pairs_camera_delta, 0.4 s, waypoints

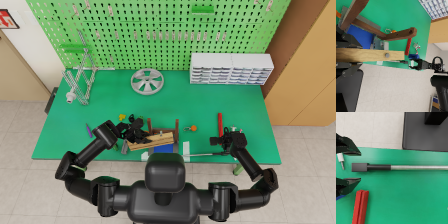R 395 268 1439, -1 56 83, -4 -83 56, 48. L -115 164 1260, 74 28 61, 17 80 -58, 28. Camera 1428, 0 -54 -84

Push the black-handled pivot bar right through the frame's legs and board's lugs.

R: position x=+0 y=+0 z=+0 rotation rx=+0.0 ry=+0.0 rz=+0.0 grip=+1 | L: position x=+54 y=-18 z=+0 rotation rx=+1.4 ry=+4.3 rz=+11.8 grip=-13
